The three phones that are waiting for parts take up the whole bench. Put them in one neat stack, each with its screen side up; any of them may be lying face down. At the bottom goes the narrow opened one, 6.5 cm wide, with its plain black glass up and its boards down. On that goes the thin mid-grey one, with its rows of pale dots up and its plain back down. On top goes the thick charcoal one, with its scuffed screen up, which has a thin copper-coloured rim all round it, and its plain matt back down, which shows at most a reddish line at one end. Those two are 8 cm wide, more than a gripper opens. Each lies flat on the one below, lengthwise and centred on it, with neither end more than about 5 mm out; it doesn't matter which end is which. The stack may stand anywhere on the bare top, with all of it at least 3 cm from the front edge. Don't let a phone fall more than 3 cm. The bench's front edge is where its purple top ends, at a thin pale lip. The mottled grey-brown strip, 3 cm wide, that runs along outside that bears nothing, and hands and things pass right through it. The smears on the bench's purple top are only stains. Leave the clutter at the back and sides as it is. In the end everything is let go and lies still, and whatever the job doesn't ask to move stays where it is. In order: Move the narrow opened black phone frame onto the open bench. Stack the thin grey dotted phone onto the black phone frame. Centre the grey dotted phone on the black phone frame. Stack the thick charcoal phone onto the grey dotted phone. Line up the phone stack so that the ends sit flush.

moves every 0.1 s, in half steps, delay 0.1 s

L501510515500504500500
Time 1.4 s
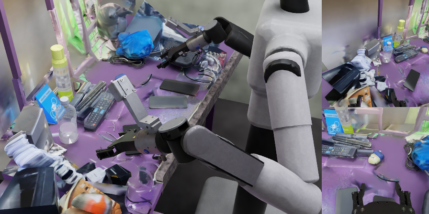C538 R496699578421560514516499599070e621689553 L465661417438557554566501575071e576666382

L501522527499508498500
L504544556497514499500
L505560579497518499500e508490493
L509568588497522497500e502486489
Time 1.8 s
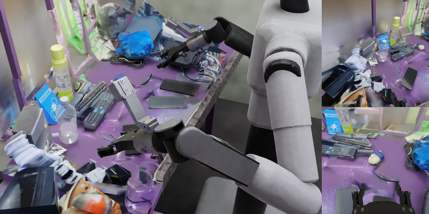C538 R496699578421560514516499599070e621689553 L465667425442558557571502570071e575666383

L511572583493522494500
L509570588496522495500
L508570591497524497500
L508572593497524497500
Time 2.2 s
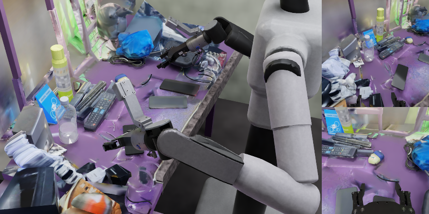C538 R496699578421560514516499599070e621689553 L467683446455561565583502556071e572666382

L507572593497524497500
L507570593497524497500
L506570592495524498500
L506570592495524498500
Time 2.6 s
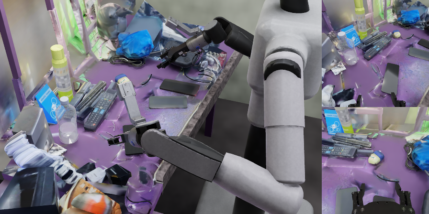C538 R496699578421560514516499599070e621689553 L469696462466564569590501543071e565667384

L506570592497524497500
L505566590497522497500
L504562588497520497500
L504560588497522499500
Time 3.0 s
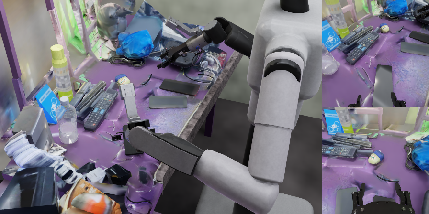C538 R496699578421560514516499599070e621689553 L470711480478567571596501528071e554671390

L505562590497522499500
L504546569499516498500
L503530548499510498500
L499514520
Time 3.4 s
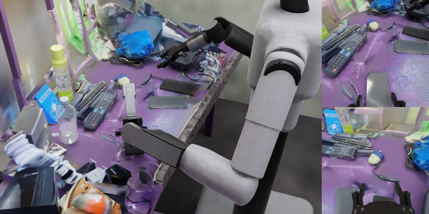C538 R496699578421560514516499599070e621689553 L471723496489568572599500515071e545675399

L501502508
hold
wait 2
L500508500502500493500
L501514496503500484500
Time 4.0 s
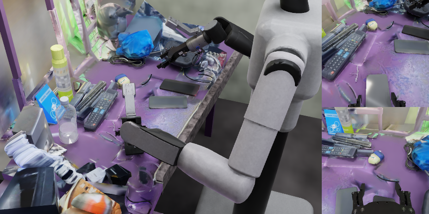C538 R496699578421560514516499599070e621689553 L471724497491568572599498514071e544675401

L501520496502500482500
L498526494502500482500
L499526498502500489500
L498520501
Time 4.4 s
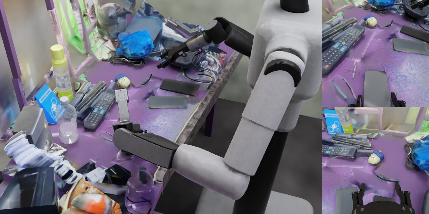C538 R496699578421560514516499599070e621689553 L471728495498568573598487514071e542675403

L503512501
L500508500
L500506500
L502506499
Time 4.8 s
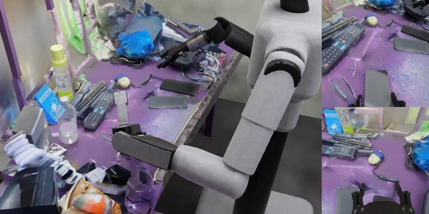C538 R496699578421560514516499599070e621689553 L471729496499567574598487513071e541676404

L502506499
L502506499
L503506497
L503506497
L503506497
L503506497
L501506497
L501506497
L503506497
L503506497
L501506497
L504504499
L504500499
L508498499
L513498500
L510498498500500506500
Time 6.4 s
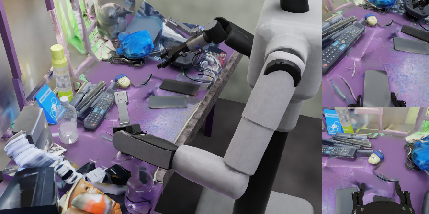C538 R496699578421560514516499599070e621689553 L472729496499568574598487514071e542676404

L506500498500500511500
L504502499498500513500
L502502499497500516500
L502500499498500513500
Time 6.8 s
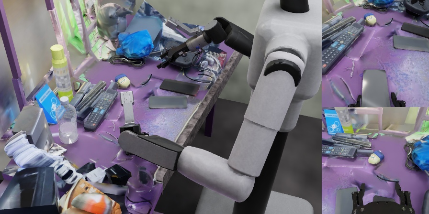C538 R496699578421560514516499599070e621689553 L473730496493568573599495514071e545676402

L502498499499500509500
L500498500499500504481
L500496500501500502481
L500496500500502500487
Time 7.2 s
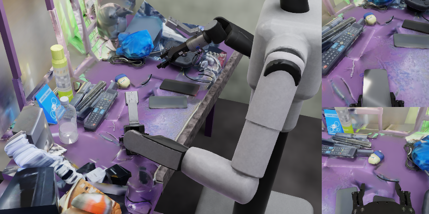C538 R496699578421560514516499599070e621689553 L473731496489569572599500515066e547677401

L500496500500502500487
L498496501500500500487
hold
hold
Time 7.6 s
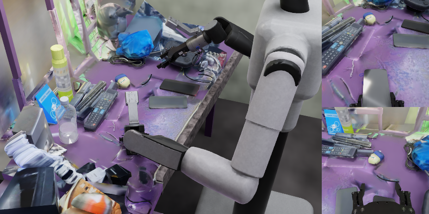C538 R496699578421560514516499599070e621689553 L473731496490569572599500514066e547677401

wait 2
L498492501
L500486500
L500480494503488501490
L502480487503476501490
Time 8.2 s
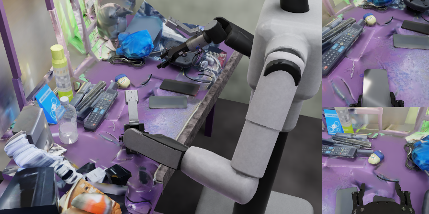C538 R496699578421560514516499599070e621689553 L473729496488569572599500516066e548677401

L511492477502458499490
L513496472502446499490
L519502472501444497490
L518500472503444497490
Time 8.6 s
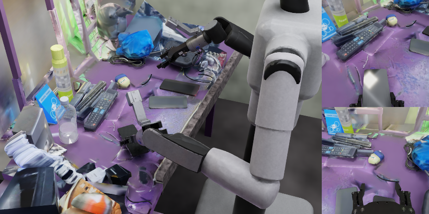C538 R496699578421560514516499599070e621689553 L472727489461569561585502552066e565681403

L516500473504446499490
L515500471504446499490
L516504473503448497490
L514506476503448497490
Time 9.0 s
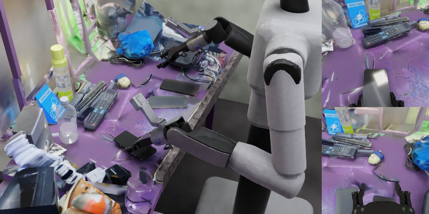C538 R496699578421560514516499599070e621689553 L474727483442568544562501579066e582686413

L510512488504466499490
L508520499504484499490
L503518497500494500490
L504512499e493498481
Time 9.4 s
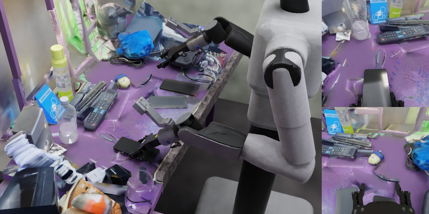C538 R496699578421560514516499599070e621689553 L475730480434568532544500590066e592687424

L502506499e490500478
hold
hold
hold
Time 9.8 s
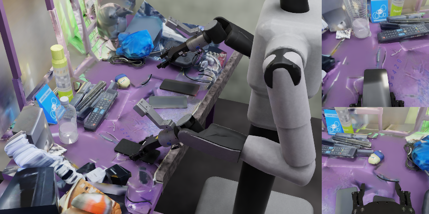C538 R496699578421560514516499599070e621689553 L476730480434568532544500590066e591686422

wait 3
L500500500500500500514
L500500500500500500505
hold
hold
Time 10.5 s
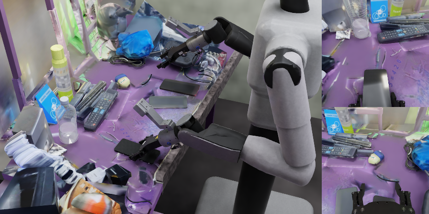C538 R496699578421560514516499599070e621689553 L475730480434568532544500590069e591686422

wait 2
L500492500
L500484500
L498456501
L498434501
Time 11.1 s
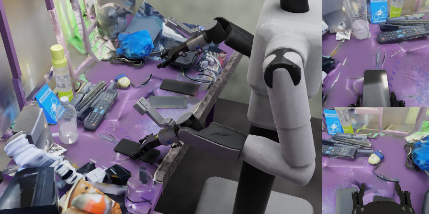C538 R496699578421560514516499599070e621689553 L476727480435569532544500590069e591687422

L496434499e484502491
L497448499e483502489
L497474499
L498490501
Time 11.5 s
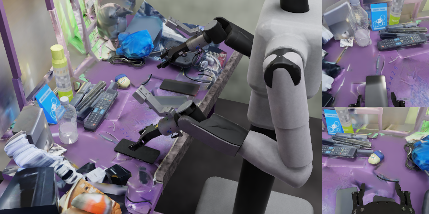C538 R496699578421560514516499599070e621689553 L475717480434568532544500590069e589687421

hold
hold
R500510489499498496500
R503518478500496494500
R505538456499492485500
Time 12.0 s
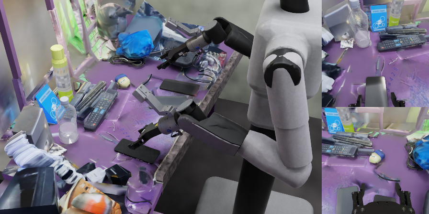C538 R496700576422561513515499599070e620689553 L475717480434568532544500590069e589687421

R506556436499490479500
R504562424498488477500
R505564420496486476500
R504562424496486478500
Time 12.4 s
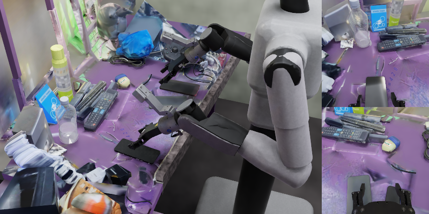C538 R497711563431572506508499600070e618689554 L475717480434568532544500590069e589687421

R507562431499488475500e469476601
R507550455503490480500e468480576
R505536468505490485500e473488542
R500516487504496494500
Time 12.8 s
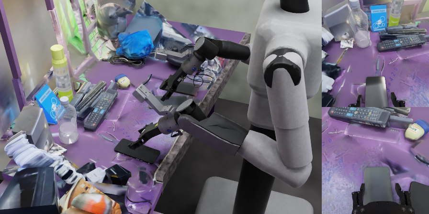C538 R499722550441581500501501600070e614687565 L475717480434568532544500590069e589687421

R499502498
hold
hold
R487502500
R477502500500498500500
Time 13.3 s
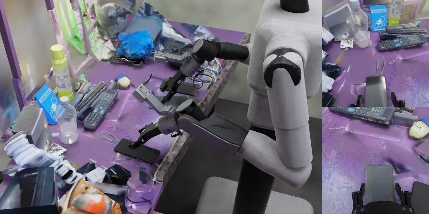C538 R498723550443582500500500600070e611686567 L475717480434568532544500590069e589687421

R452504498500496500486
R435506498500496500486e434486529
R427508499500498500482e429482532
R431510508503498501489
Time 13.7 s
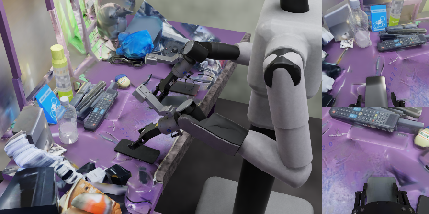C538 R489725548443582498497501600056e603685569 L475717480434568532544500590069e589687421

R451514505503498501491
R471518502
R489520498e486486520
R496520499e493486526
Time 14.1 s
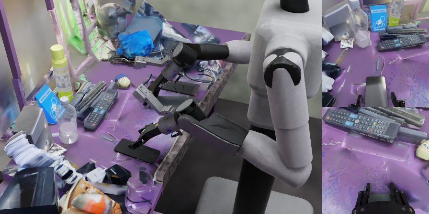C538 R480728549443582498497500600045e595682572 L475717480434568532544500590069e589687421

R499514509
R499508504
R501504502
R503504501e499494509
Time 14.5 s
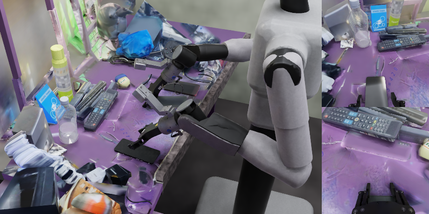C538 R480730549442582498496500600045e594681575 L475717480434568532544500590069e589687421

R503504501
R503504501
R503504501
R503504501
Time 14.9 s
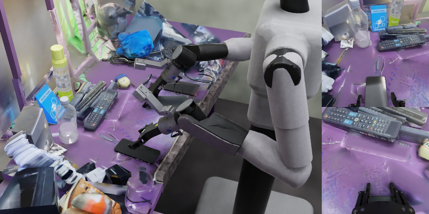C538 R480730549442582498496500600045e594680576 L475717480434568532544500590069e589687421

R502504499
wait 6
R504502501
R504500501
R513498502
R520498501e513488523
R530498502e521486528
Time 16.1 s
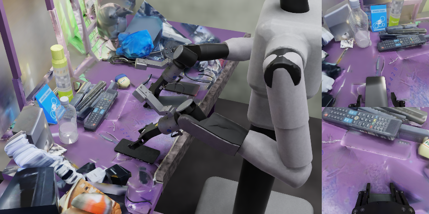C538 R482730549443582498497500600045e596680577 L475717480434568532544500590069e589687421

R539498503
R547498500
R551498500
R554498502
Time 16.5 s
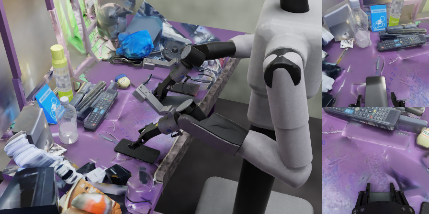C538 R490730549443582498496499600045e602678581 L475717480434568532544500590069e589687421

R556498501e547478530
R556498501e544474533
R553498504
R545498501
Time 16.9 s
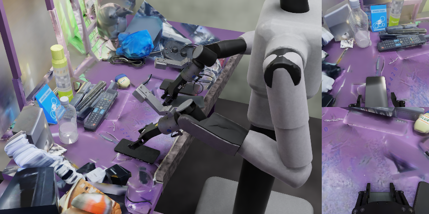C538 R502730550443582498496499600045e612674586 L475717480434568532544500590069e589687421

R540498500
R527498499
R517498500
R508498499
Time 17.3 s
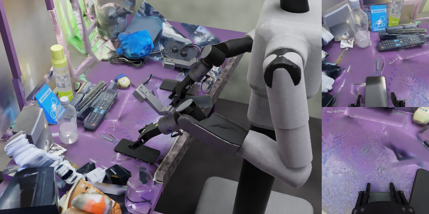C538 R508730550443582498496499600045e617672588 L475717480434568532544500590069e589687421

hold
hold
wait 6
R498488501501498502500
R500480500503498503500
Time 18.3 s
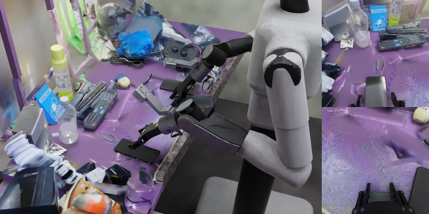C538 R509730550443582498496499600045e619670589 L475717480434568532544500590069e589687421

R522470503520486520500
R546464502536474536500
R583480495549462540500
R596488495557458545500
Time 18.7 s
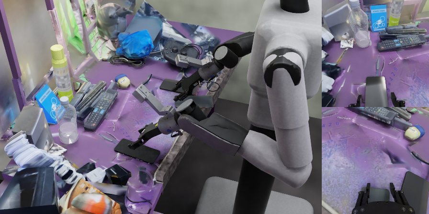C538 R512721552426567506487477596045e625663594 L475717480434568532544500590069e589687421

R611498495560456548500
R614500497563456549500
R616514502567464544500
R612520504568472539500
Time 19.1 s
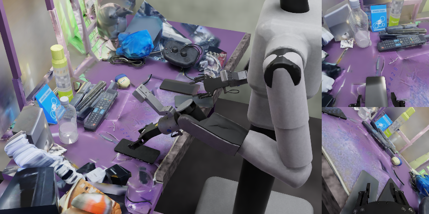C538 R531716551404528502481429568045e634649600 L475717480434568532544500590069e589687421

R601530503570482534500
R591542505573490531500
R558558500560494518500e529552451
R530572500548498508500e526554448
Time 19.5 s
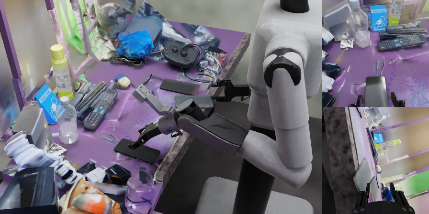C538 R551722551400501495498401516045e638654594 L475717480434568532544500590069e589687421

R510556505531502504500
R501538502517502500500
R496518501509500501500
R496506501
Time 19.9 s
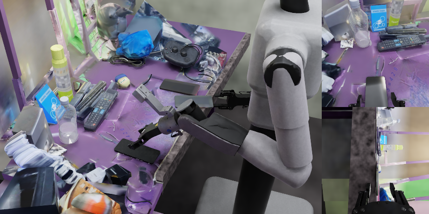C538 R553730551400500496500400501045e640661589 L475717480434568532544500590069e589687421

hold
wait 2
R489500500500500500492
R478502499500500500492
R467498497500500500486
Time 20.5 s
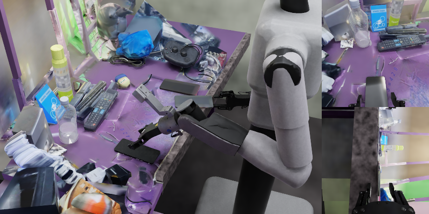C538 R552731552400500496500400500040e640661588 L475717480434568532544500590069e589687421

R458498496500500500490
R467496497501500502491e504510488
R477496500499502503495e510508486
R492500503498502501473
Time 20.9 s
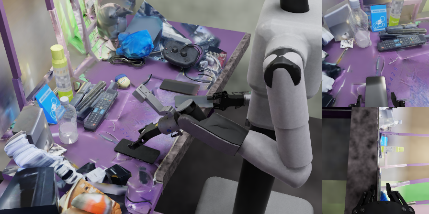C538 R545730551400500496500400500025e639663588 L475717480434568532544500590069e589687421

R498502501500500500475
R501502502500500500488
R500500500500500500494
R500500500500500500494
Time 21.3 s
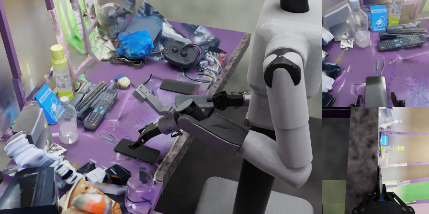C538 R544730551400500496500400500007e640663588 L475717480434568532544500590069e589686418

R500500500500500500494
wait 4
R500490500 L507496502499508509500
R500480500 L511490502499516520500
R496462495484494497494 L530486502497536539493
R492450490468490493494 L544480505497554556493
R484444485445480488494 L557490498493558558489
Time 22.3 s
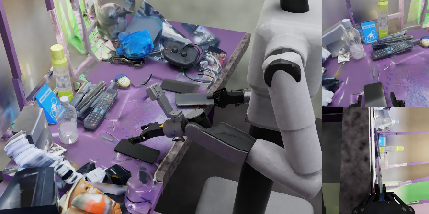C538 R544724550400502492497401512007e639658591 L479710482427546550562515577064e592678403

R479444478425472487494 L556492495493554558493
R475446479421470487494e485454535 L554488495492556560489
R473452480419470483494 L552488498493558562492
R473464480421472476494 L545488496495556562490
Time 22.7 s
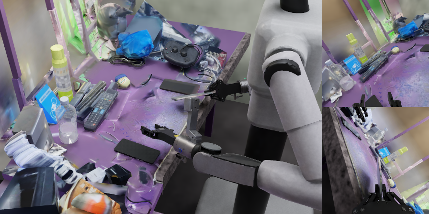C538 R540714544405503469477427564007e636649599 L491705483441515579573551546050e589667386

R473472478425470470494 L541486496495554562494
R475478477426470465494 L538486505496556563494
R473482480427470465494 L535486513498558565500
R475484479433470463494 L528486518500556564500
